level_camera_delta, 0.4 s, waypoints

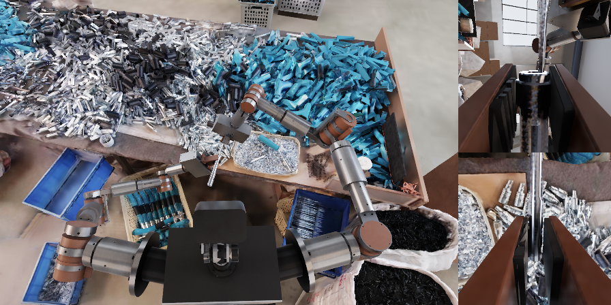R -23 991 652, -32 94 12, -92 -34 22, 8. L -55 1014 564, 91 -41 3, -41 -91 8, 17. Camera 1222, 0 86 51, 100 0 0

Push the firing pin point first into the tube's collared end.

R492500465499500500492 L500499499500500499483
